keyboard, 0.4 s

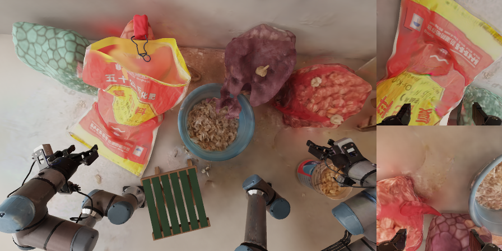R 557 657 -35, -2 88 48, -100 -1 -3, 88. L -414 657 -55, 0 88 48, -100 0 0, 87. Camera 1095, 1 100 5, 100 -1 0

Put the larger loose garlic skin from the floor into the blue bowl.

R> a61 f28 s38 k1 q10 x1
